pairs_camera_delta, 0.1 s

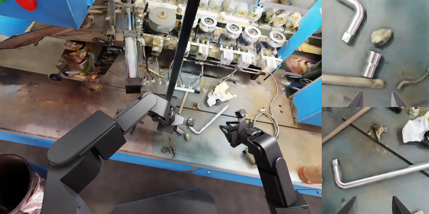R 262 77 703, -41 -28 87, 88 -39 28, 32. L 60 84 729, 37 44 82, -30 89 -34, 26. Camera 766, 9 -44 -89

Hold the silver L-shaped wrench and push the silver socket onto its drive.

R: rotation rx=+0.0 ry=-0.1 rz=+0.0 grip=+1 | L: position x=+9 y=-5 z=+8 rotation rx=+0.7 ry=+1.9 rz=+7.5 grip=+4
